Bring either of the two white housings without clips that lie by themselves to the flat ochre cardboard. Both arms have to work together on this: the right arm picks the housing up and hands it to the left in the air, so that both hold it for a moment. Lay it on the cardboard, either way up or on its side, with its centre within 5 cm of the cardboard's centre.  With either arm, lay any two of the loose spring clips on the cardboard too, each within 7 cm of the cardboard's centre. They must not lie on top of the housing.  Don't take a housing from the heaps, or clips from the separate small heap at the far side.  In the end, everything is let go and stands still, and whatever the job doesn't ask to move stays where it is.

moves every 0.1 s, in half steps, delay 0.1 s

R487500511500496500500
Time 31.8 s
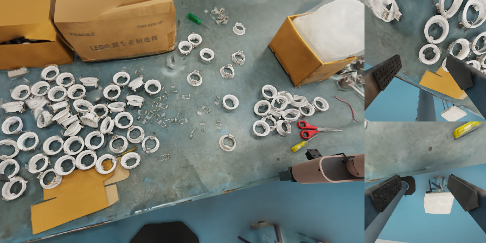C568 R597638261501600500600499506082e619603219 L386637251496600504568500573082e414605208

R469502516498492502500
R444500535498468502495
R427500549498446502495e480456539
R416498557498438502495e475446545
R418496559500436500500
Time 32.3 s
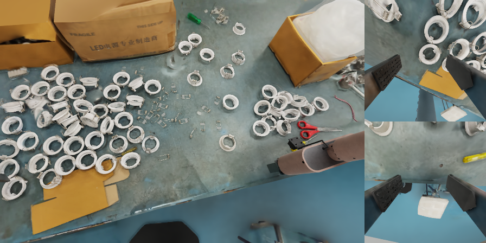C568 R586637270501600500594499533077e614597224 L386637251496600504568500573082e414605208

R416496559500438500495
R414498559498438502500
R414506559498436502500
R414510557500438500500
R429522542500456500500
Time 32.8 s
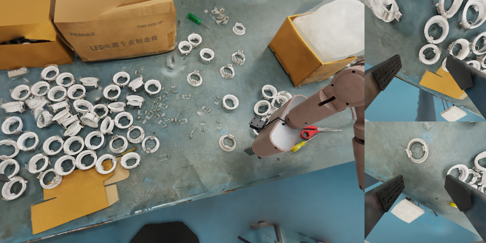C568 R566637287501600501559499581072e603584234 L386637251496600504568500573082e414605208

R444532531498472502500
R467540512496486502500
R484542499
R491528491
R493514490
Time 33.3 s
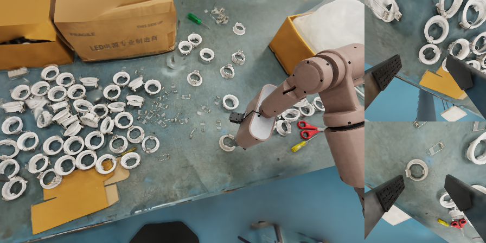C568 R558643295500600502543498590072e594578237 L386637251496600504568500573082e414605208

R495508492
R494508494
R495506492
R496504494
R498502498
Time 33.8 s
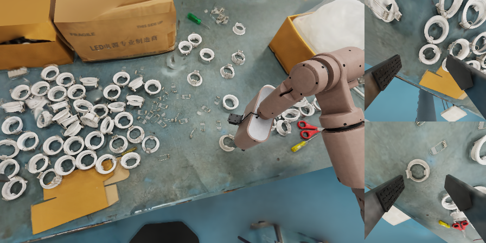C568 R558645294500600501543499590072e594579236 L386637251496600504568500573082e414605208

hold
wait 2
R496514496
R492526494500496500500
R489536489500494500500
R487540487500494500500
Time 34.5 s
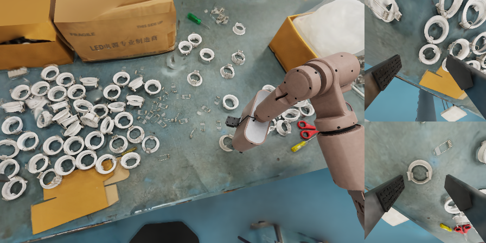C568 R557647293500600501542499591072e593581236 L386637251496600504568500573082e414605208

R489534489
R491526491500496500500
R496514496500496500467
R500504498500498500467
R500500500500500500486
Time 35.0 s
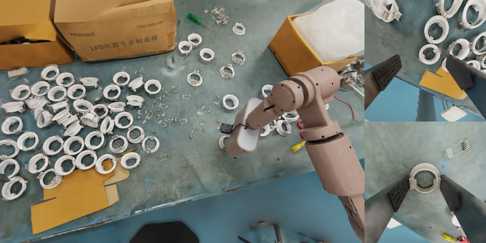C568 R554655291500600501538499592051e592585234 L386637251496600504568500573082e414605208

R500500500500500500490
R500500500500500500490
R500500500500500500490
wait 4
R500488500 L514496503
R500476500 L530494506
R498456500500502504490 L560488510
R494440500499502510490 L583484513
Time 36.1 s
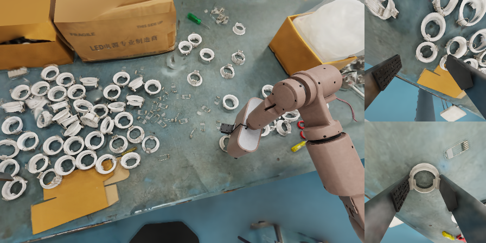C568 R554652290500600500538500592049e593585234 L391636252496600504568500573082e417604208

R486436495496502530490 L609480519503504484500
R478440493495504546490 L623476522504506466500
R477448489493506552490 L625474522505506452500e509482511
R471454484493504552490 L621474522508508444500
R465458482493504552490 L619474520508506440500
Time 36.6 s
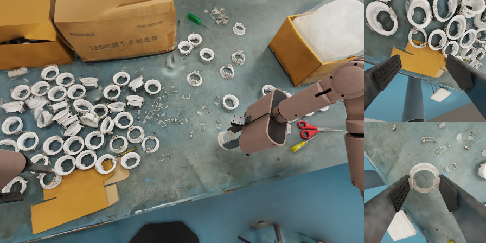C568 R547636288466594497538516591049e602586233 L420631257522597506568480571082e427600209

R461462480493504552490 L619472520508506438500
R457464477493504552490 L619472520508508440500
R455466477493504552490 L617472519508508440500
R453470475491504552490 L617474517508506440500
R451474475491504552490 L617476517508506440500e494540464
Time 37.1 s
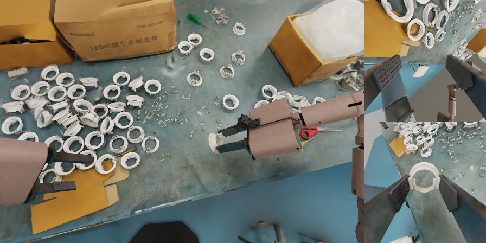C568 R536626282427568493527538589049e605598226 L451624262570571510550442564082e427602206

R449474475493504554490 L617476517508506440500
R449474475493504554490 L615476517506506440500
R450474473491504552490 L617474515504506438500e496534464
R450472473491504552490 L615476515504506438500e494530468
R448472473491504550490 L601482514503504452500
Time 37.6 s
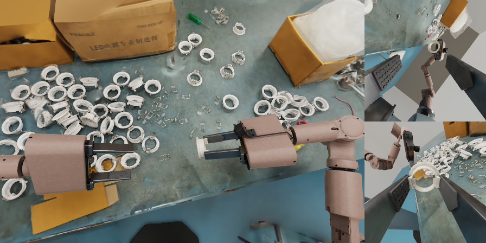C568 R523618276404527493508551586049e599611215 L482616267597522508514419557082e427611198

R448474475491504548490 L591482514500504464500
R459480479494502528490 L570486508501502480500
R471486484495500510490 L546492505498500494500e490508497
R486492493 L522496501
R494496498 L504500498
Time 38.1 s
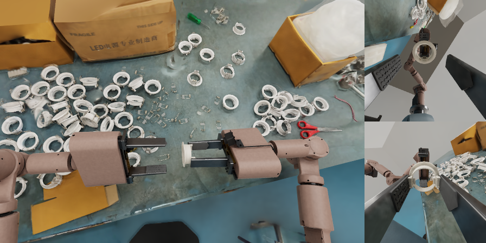C568 R514613271400502494496556583049e590617208 L500613270600501507497417556082e427613196

hold
hold
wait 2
L516500503
L530500504
L546498505500502500495e494500504
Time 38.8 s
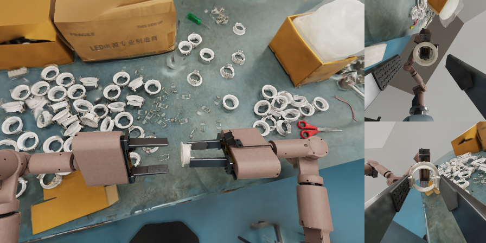C568 R513612271400501494495556583049e590617208 L502613271600501507497417556082e427613196

L554496505500502500495e490500505
L544500503
L532500502
L516498501502500500470
L506498500502500500470e486506499
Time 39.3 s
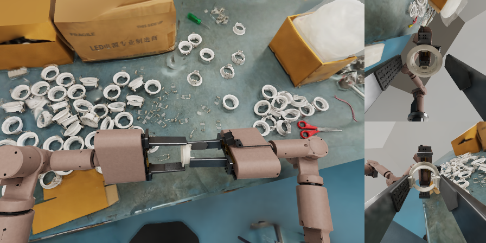C568 R513612271400501494495556583049e590617208 L512612271600501506497417556069e427612197

L500500500500500500487e484506499
L500502500500500500490
L500500500500500500490
L500500500500500500490
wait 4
R500502500500500500515
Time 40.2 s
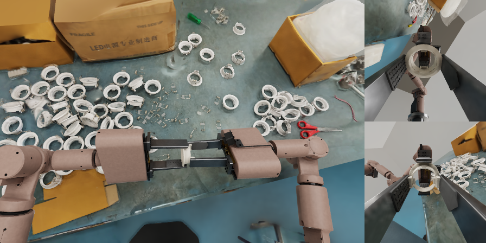C568 R513612271400501494495556583049e590617208 L513612272600501506497417556058e426613197

R502500500500500500515
R500500500502500500508
hold
hold
hold
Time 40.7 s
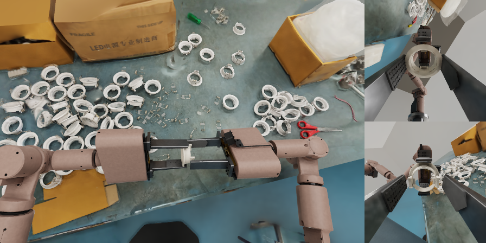C568 R513612271400501494495555583063e590617208 L513612272600501506497417556058e425613197

R516500501 L484504495
R530500502 L469508490
R550504509496506494500 L439516480499500508490
R563508514495510486500 L416522473499500516490e419536475
R557516524490520469500 L402530468500500538490e393532483
R544522533485528457500 L394538463498500558490
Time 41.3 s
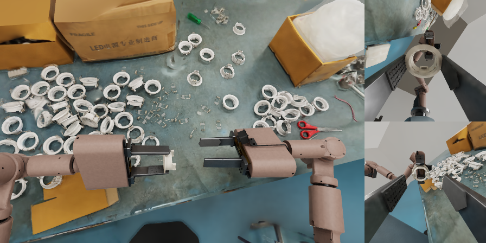C568 R523613273400509499504559581063e595618207 L499615267599510506505418557058e415617194

R532528538487532453494 L392536467500500564490
R525530542485532451494 L392532469500500564490
R515530543485530451492 L392528469500500564490
R511528545487528453494 L392526469500502564490
R507526545487530453492 L392526469500502564490
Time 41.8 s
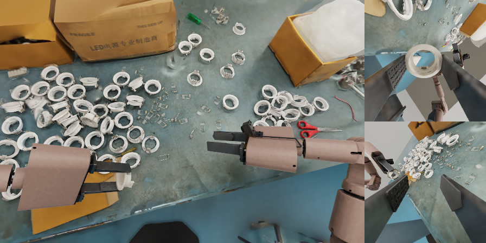C568 R530621282414546519547561564055e600618207 L475623259582557505543433560058e397615198

R503526544485530451494 L392526471500502564490
R499526544485528451493 L394530471500502564490
R497524544485528453494 L394532471498502564490
R497526542485528453492 L400544472498500564490
R497528540485528453494 L405554474498500564490e507486514
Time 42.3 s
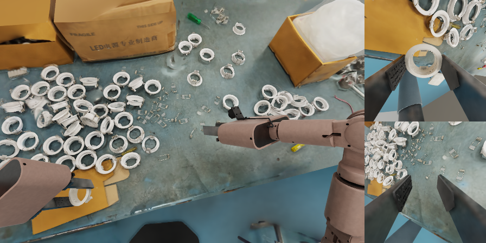C568 R532630295454584529587537533042e591604220 L444632249532595502575474561058e388604209

R498532536485528453492 L425568477497502548490e502508496
R496534530483528453494 L441580480498502534490
R495542522486522463493 L463572486499500518490
R495550516492516473495 L481556491500500506490
R496546508495508486500 L488540497
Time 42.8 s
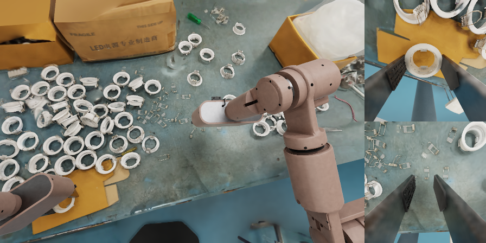C568 R532641303495597523600504506031e573586230 L429649245500600500579500561058e387606207

R496538502 L492532497
R498520500 L496516498500500500516
R500506498 L498506498500500500516
L498502500500500500507
hold
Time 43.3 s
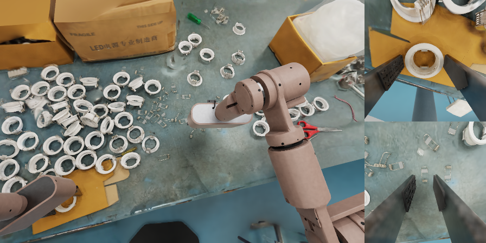C568 R532647304499598521600500503030e570584230 L428654244500600500579500561073e384608204

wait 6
R500514500 L502482502
R500530500 L502464504
R500542498496498500500 L497448510
R500548496494498500500 L491440513
R500538496 L479444521
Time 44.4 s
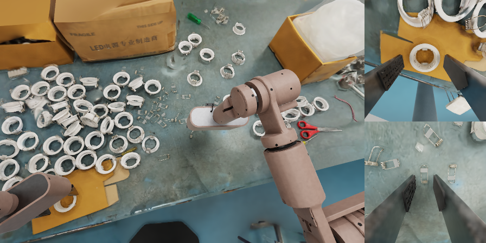C568 R532654304500598520600499504030e570585229 L427647245500600500579500561073e385605207

R500528498 L464450524
R500516498498500500477 L448460527
R500506500498500500477e508492506 L436466530
R500500500500500500491e510492507 L424476531
R502498500500500500492 L416484533
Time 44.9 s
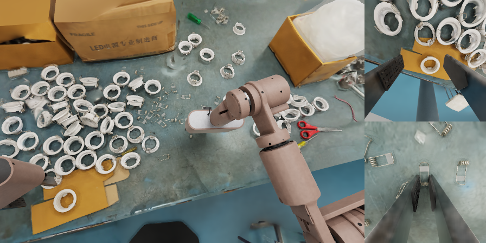C568 R532658303499598518600500505014e570585229 L415636251500600500580500560073e379597212

R502500500500500500492 L430490526e446470497
R500500502500500500492 L449494519e458476497
L473496510
L490498503
hold
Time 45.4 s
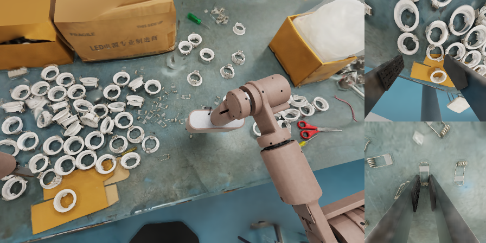C568 R532659303499598518600500504014e571585230 L402634256500600500579500561073e369592211

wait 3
R500482498
R500464498
R483444491504494502490
R467428482506488504490
R435440458511472509490
